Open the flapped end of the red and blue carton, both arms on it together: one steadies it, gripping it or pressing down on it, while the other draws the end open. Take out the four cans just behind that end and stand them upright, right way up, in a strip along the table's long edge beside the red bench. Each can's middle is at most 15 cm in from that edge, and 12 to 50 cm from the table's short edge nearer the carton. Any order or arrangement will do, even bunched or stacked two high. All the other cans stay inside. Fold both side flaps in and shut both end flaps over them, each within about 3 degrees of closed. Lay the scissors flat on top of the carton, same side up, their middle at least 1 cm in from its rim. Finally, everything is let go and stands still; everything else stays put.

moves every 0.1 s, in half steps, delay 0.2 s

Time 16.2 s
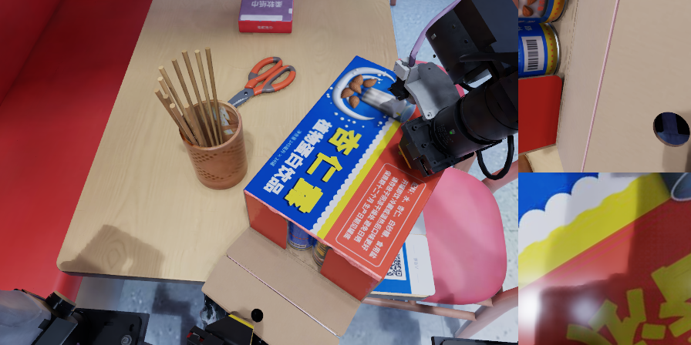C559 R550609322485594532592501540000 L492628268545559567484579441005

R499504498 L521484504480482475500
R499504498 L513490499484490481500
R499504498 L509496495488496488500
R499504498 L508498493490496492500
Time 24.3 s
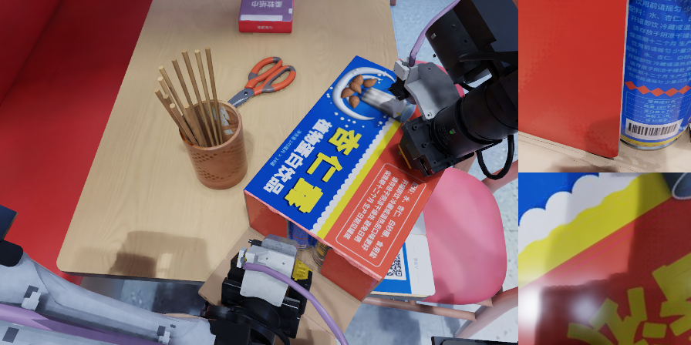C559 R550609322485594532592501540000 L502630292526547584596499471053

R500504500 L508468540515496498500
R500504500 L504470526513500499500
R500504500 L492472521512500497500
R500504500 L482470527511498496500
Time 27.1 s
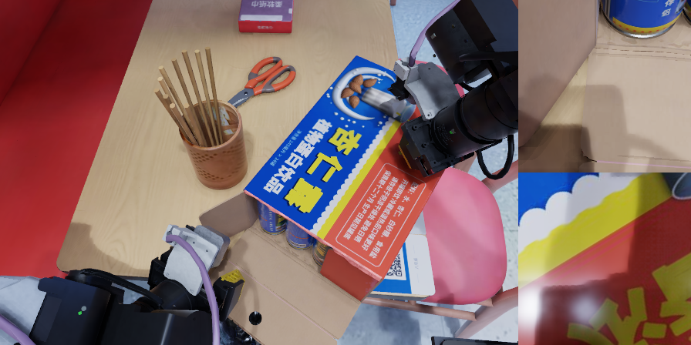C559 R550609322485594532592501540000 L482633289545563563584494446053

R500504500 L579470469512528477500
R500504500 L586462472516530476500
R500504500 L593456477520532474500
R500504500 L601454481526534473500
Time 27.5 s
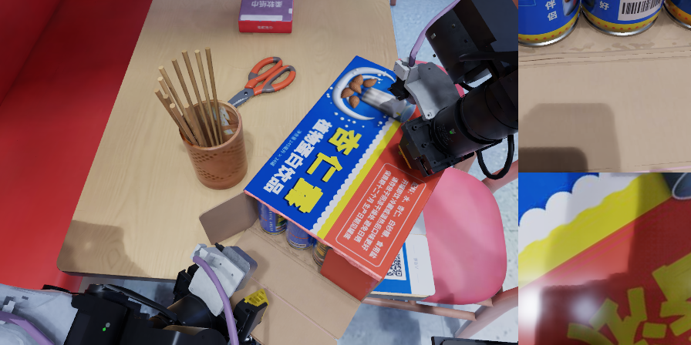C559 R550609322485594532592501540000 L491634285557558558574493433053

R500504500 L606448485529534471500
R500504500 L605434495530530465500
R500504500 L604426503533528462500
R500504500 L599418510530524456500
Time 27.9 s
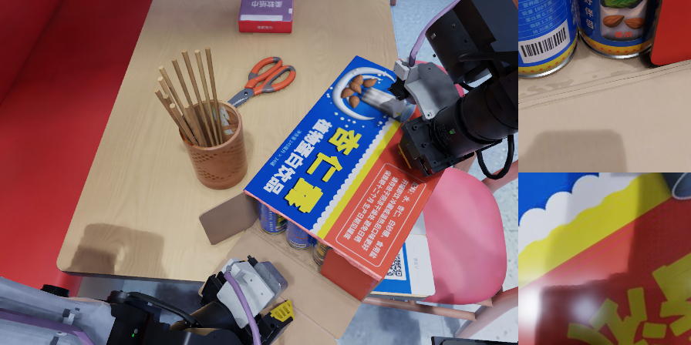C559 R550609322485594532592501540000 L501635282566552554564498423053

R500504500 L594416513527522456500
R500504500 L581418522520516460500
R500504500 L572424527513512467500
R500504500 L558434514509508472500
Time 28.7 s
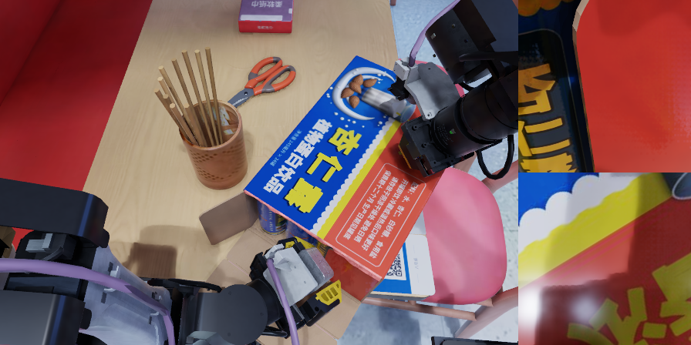C559 R550609322485594532592501540000 L519629288580531551553502415053

R500504500 L552466471502504487500
R500504500 L543462470501504486500
R500504500 L533456469501502483500
R500504500 L515460470500502484500
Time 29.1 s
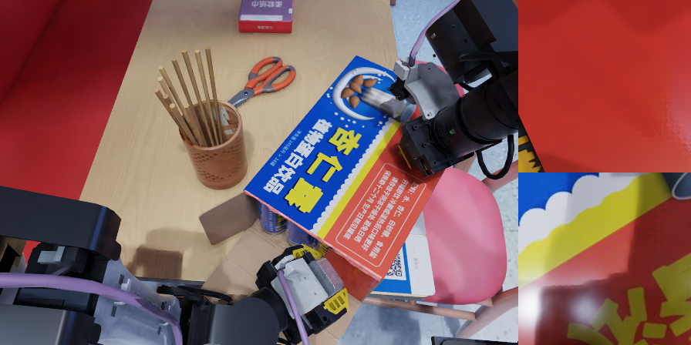C559 R550609322485594532592501540000 L521631286580532551553505415053

R500504500 L511460463500502484500
R500504500 L504460456499502487500
R500504500 L498460445496502489500
R500504500 L500460430492502491500
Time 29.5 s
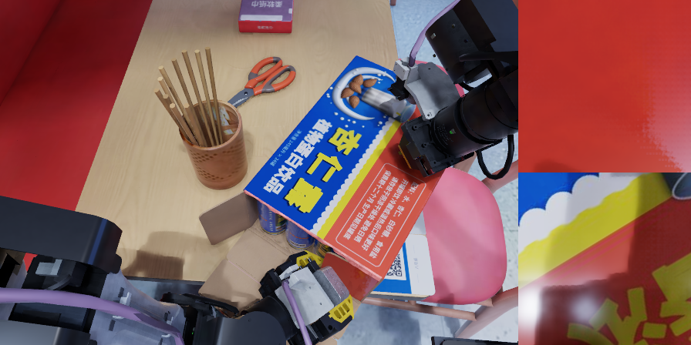C559 R550609322485594532592501540000 L522630283579532553554506416053

R500504500 L503460424490502492500
R500504500 L516464425490496495500
R500504500 L522470440492488498500
R500504500 L530474454494486501500
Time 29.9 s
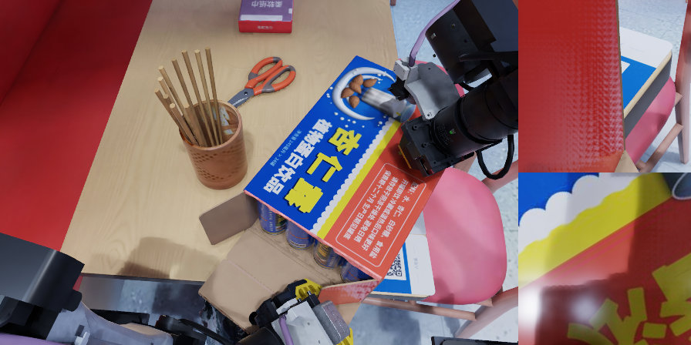C559 R550609322485594532592501540000 L521629271581534548550504414053

R500504500 L532476467495486503500
R500504500 L527484479498486504500
R500504500 L514490489499488503500
R500504500 L512494493501490502500
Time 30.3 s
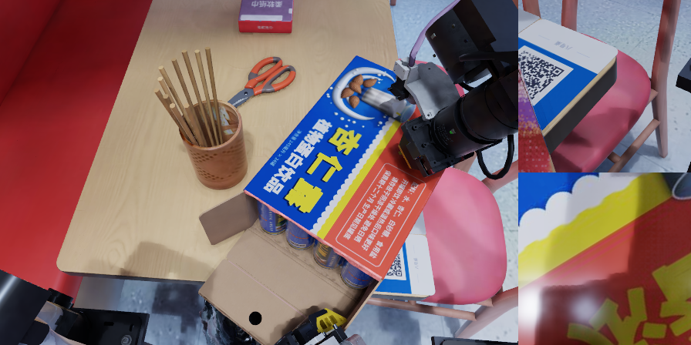C559 R550609322485594532592501540000 L527626262579537549552501415053

R500504500 L513492495501492502500
R500504500 L521484492501494497500
R500504500 L523478491500494496500
R500504500 L521480492500494496500
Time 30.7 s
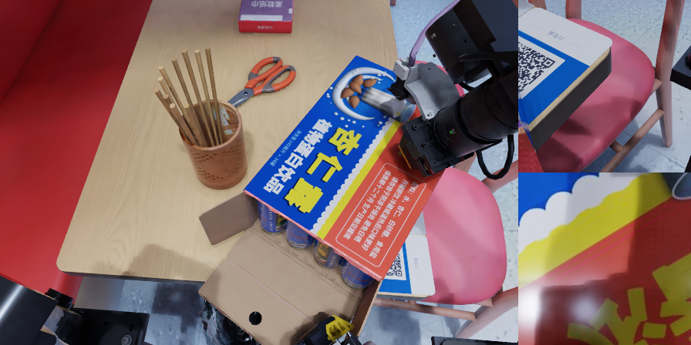C559 R550609322485594532592501540000 L529628261576541551555503416053

R500504500 L523480491500494496500
R500504500 L523480491500494496500
R500504500 L517480494501496495500
R500504500 L511478496501496495500
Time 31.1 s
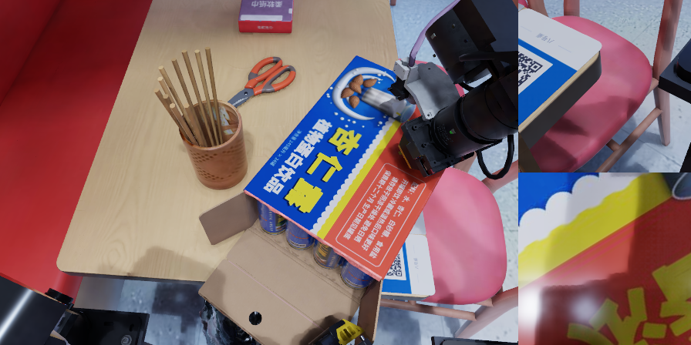C559 R550609322485594532592501540000 L532628260575542551555503417053

R500504500 L508478498501496495500
R500504500 L508478498501496495500
R500504500 L508476498502496492500
R500504500 L508476498502496492500
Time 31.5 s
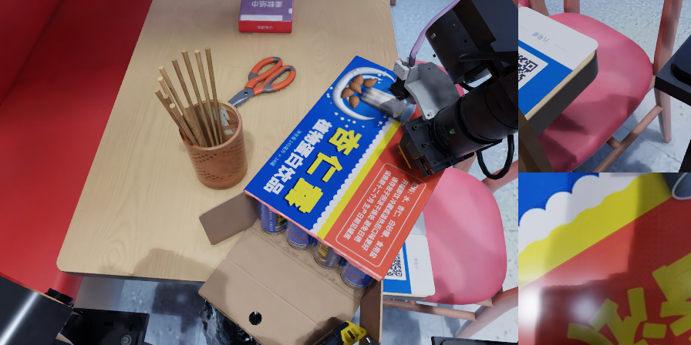C559 R550609322485594532592501540000 L533628260574543551556503417053

R500504500 L506478499502498492500
R500504500 L505482497500498493500
R500504500 L503486498
R500504500 L503488498
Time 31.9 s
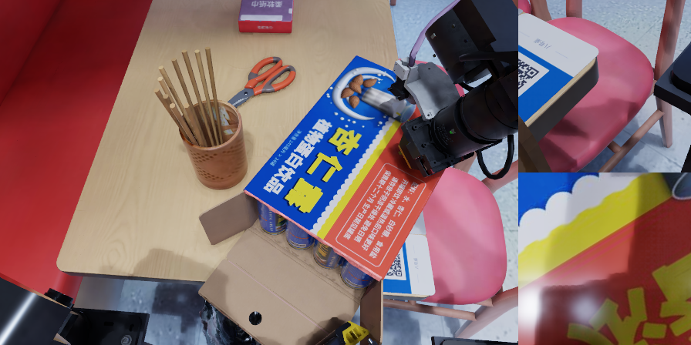C559 R550609322485594532592501540000 L534627260574542553557503418053

R500504500 L503490498
R500504500 L503492498
R500504500 L502494499
R500504500 L502494499
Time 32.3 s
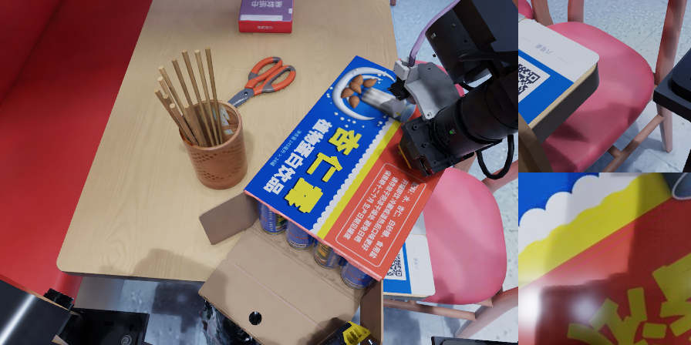C559 R550609322485594532592501540000 L534626259574541553557503418053

R500504500 L502496499
R500504500
R500504500
R500504500
R500504500
R500504500 L471498510506498499500
R500504500 L443500518513496499500
R500504500 L416504527519494500500
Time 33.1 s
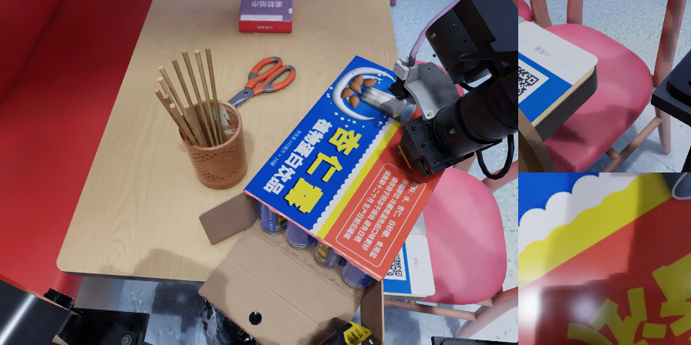C559 R550609322485594532592501540000 L534626259575540553557502418053

R500504500 L431508525517494501500
R500504500 L436504536520492498500
R500504500 L433500547522490494500
R500504500 L434500549522488494500
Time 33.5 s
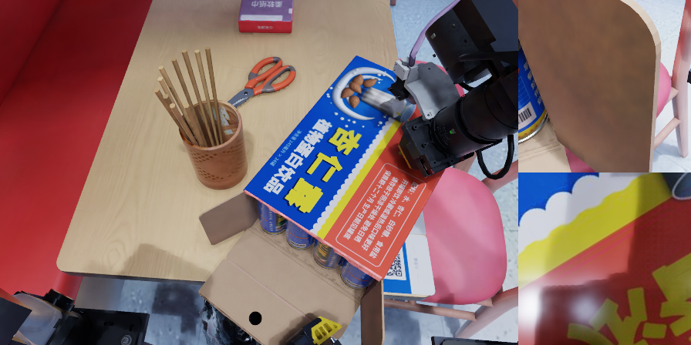C559 R550609322485594532592501540000 L524625262574536556558506419053

R500504500 L446490561522482489493
R500504500 L460482566520476483493
R500504500 L470486558517480485500
R500504500 L480490563512476486500
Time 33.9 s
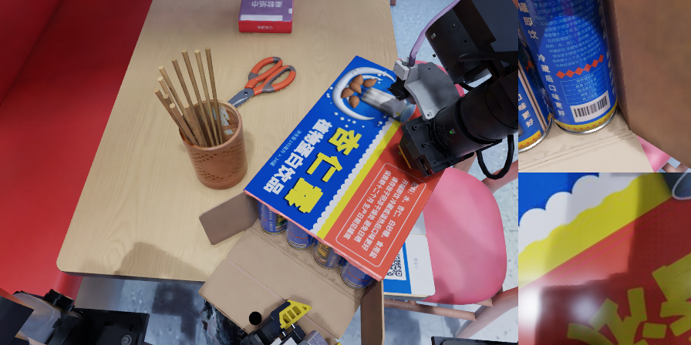C559 R550609322485594532592501540000 L515625268573527563563511423049

R500504500 L488494561511476487500
R500504500 L491496559509478488500
R500504500 L490500550509480492500
R500504500 L491502540506484494500
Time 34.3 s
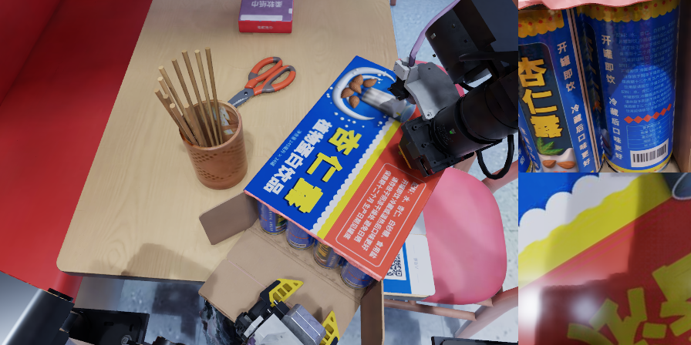C559 R550609322485594532592501540000 L514621275568518571571507430047

R500504500 L495504534505488497500
R500504500 L497506530503490498500
R500504500 L499510526504490500500
R500504500 L501510525504492500500
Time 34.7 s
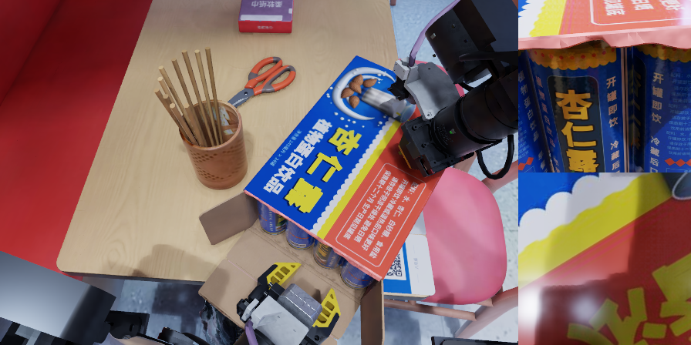C559 R550609322485594532592501540000 L514619282562511577578502437047

R500504500 L500512523504492500500
R500504500 L497512523504492502500
R500504500 L496514516502494503500
R500504500 L496516512503498505500
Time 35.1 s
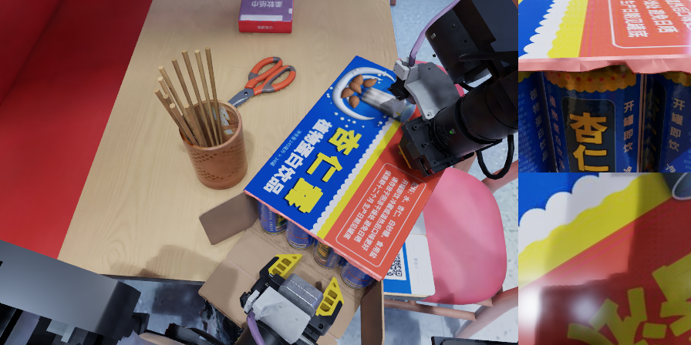C559 R550609322485594532592501540000 L515618285559508580580499440047

R500504500 L495518510502498508500
R500504500 L495520510503500510500
R500504500 L493522509504500511500
R500504500 L495522508503500510500
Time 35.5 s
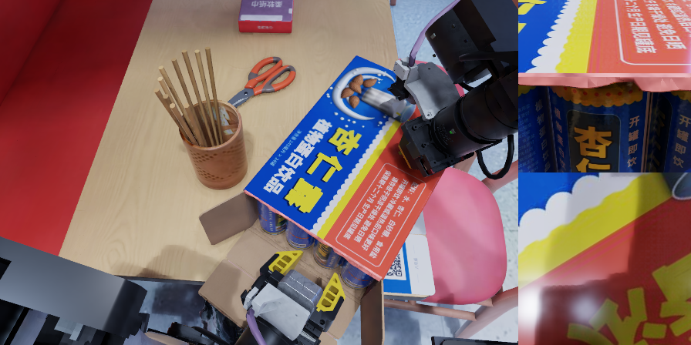C559 R550609322485594532592501540000 L515617286558506581581497442047

R500504500 L494520506503500510500
R500504500 L495514503502500508500
R500504500 L497508502
R500504500 L498506501
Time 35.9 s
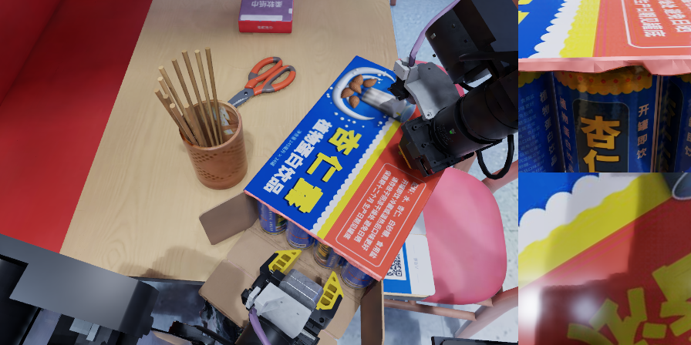C559 R550609322485594532592501540000 L514619286558507582582500442047

R500504500 L500506500
R500504500 L500504500
R500504500
R500504500
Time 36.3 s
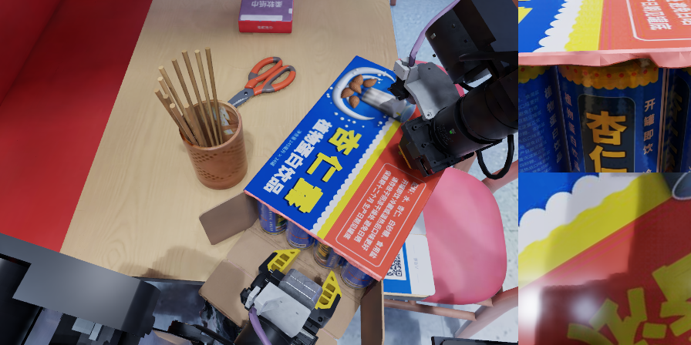C559 R550609322485594532592501540000 L514619287557507582582501443047

R500504500
R500504500 L510502508
R500504500 L519502519
R500504500 L525502527498502501500
R500504500 L531498524
R500504500 L530496515498506497500
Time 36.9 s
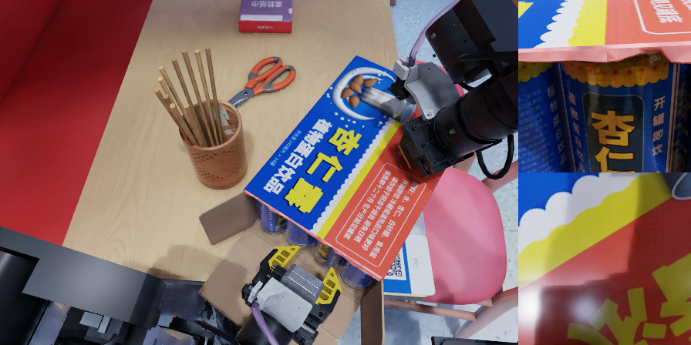C559 R550609322485594532592501540000 L515621289557508582582503443047

R500504500 L528496509499506498500
R500504500 L525498506
R500504500 L524494509
R500504500 L519494505
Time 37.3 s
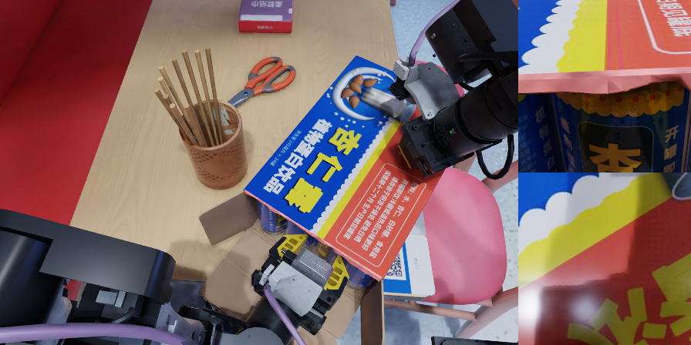C559 R550609322485594532592501540000 L518621293557509581582503442047

R500504500 L517496506
R500504500 L519496508
R500504500 L517496509
R500504500 L513494506
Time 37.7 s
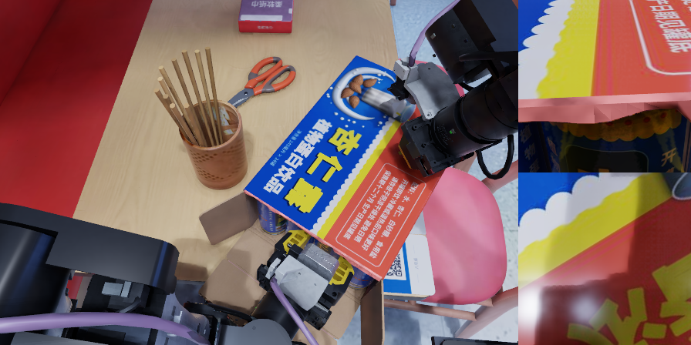C559 R550609322485594532592501540000 L519621294558509581581502441047

R500504500 L509494504
R500504500 L509494504
R500504500 L509494504
R500504500 L508494505
R500504500 L508494505
R500504500 L508494505
R500504500 L509494504
R500504500 L508494505
R500504500 L508494505
R500504500 L513494511
R500504500 L519494519
R500504500 L519494519500500496494
R500504500 L519494516500500496494
R500504500 L518492515501500497495
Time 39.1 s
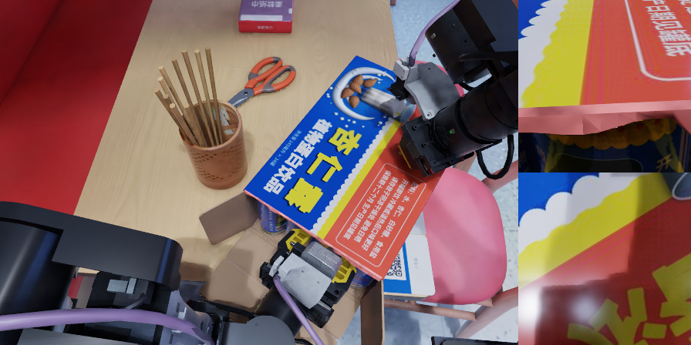C559 R550609322485594532592501540000 L520621295558509581581503441046

R500504500 L518492515499500498495
R500504500 L519492516498500497495
R500504500 L518492515498500497490
R500504500 L518492515
R500504500 L518492515
